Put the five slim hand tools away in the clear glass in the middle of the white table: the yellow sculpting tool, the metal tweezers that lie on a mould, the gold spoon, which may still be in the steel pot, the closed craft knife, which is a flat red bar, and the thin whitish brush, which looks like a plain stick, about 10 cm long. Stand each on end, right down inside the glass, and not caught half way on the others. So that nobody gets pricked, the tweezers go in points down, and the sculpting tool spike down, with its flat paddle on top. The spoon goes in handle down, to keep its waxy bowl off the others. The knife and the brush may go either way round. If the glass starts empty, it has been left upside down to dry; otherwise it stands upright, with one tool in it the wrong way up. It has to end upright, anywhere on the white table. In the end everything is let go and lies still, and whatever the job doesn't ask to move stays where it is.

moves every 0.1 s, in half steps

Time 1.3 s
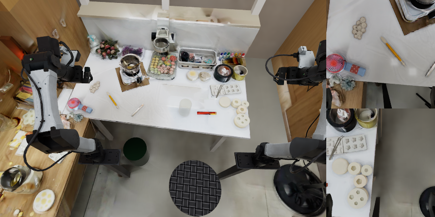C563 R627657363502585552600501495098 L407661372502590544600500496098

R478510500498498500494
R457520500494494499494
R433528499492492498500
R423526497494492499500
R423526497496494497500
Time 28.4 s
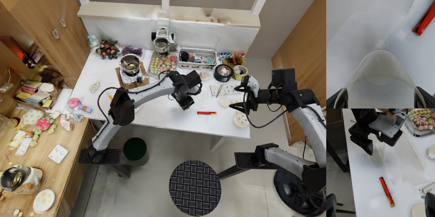C563 R573669348424556533540500592090 L526713365519597514555501417066

L489506492497500506490
L495500495
hold
hold
hold
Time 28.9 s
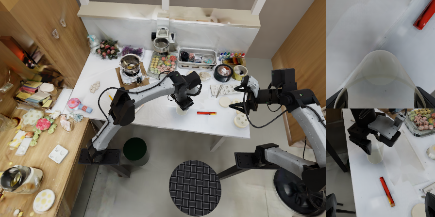C563 R573670348424556533540501592090 L525714364517598513555502417066

hold
L500502502
L500506502
L500512502
L500518502
L500520502
L502518502
L504516503
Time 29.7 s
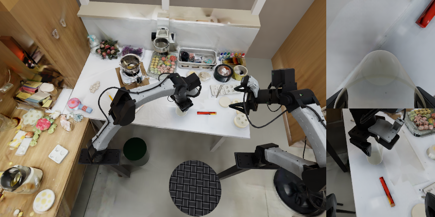C563 R573670348424556533540500592090 L525717364516598512555502417066

L504518503
L500500500
L500500500
hold
hold
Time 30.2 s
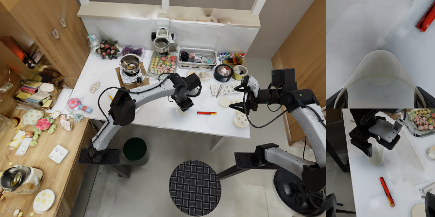C563 R573670348424556533540501592090 L525717365517598513555502417066

hold
hold
hold
hold
hold
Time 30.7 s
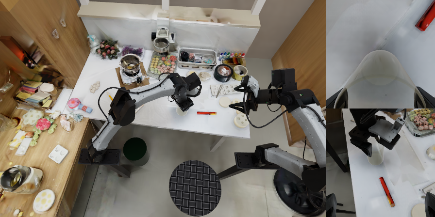C563 R573670348424556533540501592090 L525717364517598513555502417066

hold
hold
hold
hold
L502500500500500498522
L502500500500500498522
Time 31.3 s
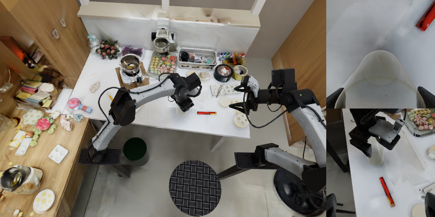C563 R573670348424556533540501592090 L525717365517598513555502417078

L500500500500500498516
hold
hold
L496502497
L494502497
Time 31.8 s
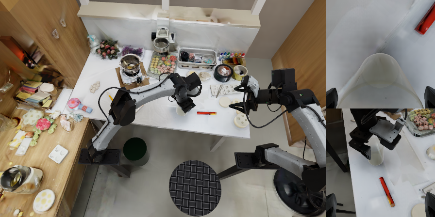C563 R573670348424556533540501592090 L526717365518597514555502417086

L494502497
L494500497
L498496498
L498496500
L500494500
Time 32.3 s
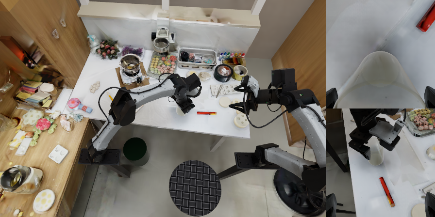C563 R573670348424556533540501592090 L525718365517598513555502417086

L500494500
L500492500
L500492500
L500492500
L500492500
L500494500
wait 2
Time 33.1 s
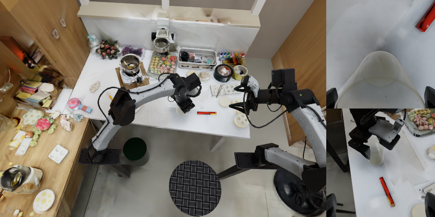C563 R573670348424556533540501592090 L525717365517598514555502417086

hold
hold
R500500500500500500460 L496482499
R500500500500500500460 L494462497
R499520504499496494462 L485434493
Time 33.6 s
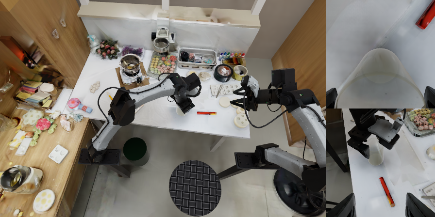C563 R573670348424556533540501592048 L525715364517598513555502417086

R498538510498492489483 L481410492503502494500
R499552514497488485491 L473402491503502493500
R498574520496484479500 L460414488507506487500
R497586524499480475500 L447434488507510483500
R497596524499478473500 L440454486510514482500
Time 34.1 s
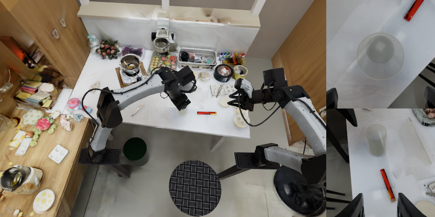C563 R572681351426563524533503594035 L517699360523596516553501415086

R498576520503482476500 L459470500510512482500
R500574522503480476500 L470470508513512476500
R498576522505478474500 L470470506513514474500
R499592526501476472500 L457468500514516472500
R500580520501480476500 L471464504513514474500
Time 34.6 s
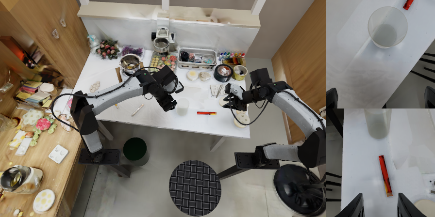C563 R571696355433573514522502598035 L504692357535592519549499413086

R502580519501480476500 L473458505516516470500
R500582520503480474500 L473462505516518470500
R500594522499476471500 L458466498514518470500
R501582516499480475500 L471468503513516474500
R503570515500482478500 L469460500516518472500
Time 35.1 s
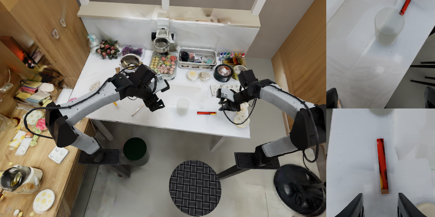C563 R571711358442581505511502599035 L494684356551583523544499410086

R503558515502484480500 L466458497516520470500
R501558515502482480500 L452460495516520470500
R502544511499486484500 L452454493516520469500
R502524509502490488500 L463454493516522470500
R503506507503494493500 L473464493513522474500
